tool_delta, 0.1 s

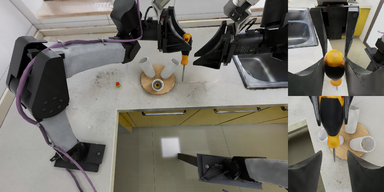R 169 312 281, -91 32 26, 32 14 94, 42. L 127 268 300, 96 -12 -26, -28 -14 -95, 32. Camera 555, -4 91 41, 100 5 0

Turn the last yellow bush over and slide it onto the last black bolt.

R499488517493500502501 L520490453513504496468
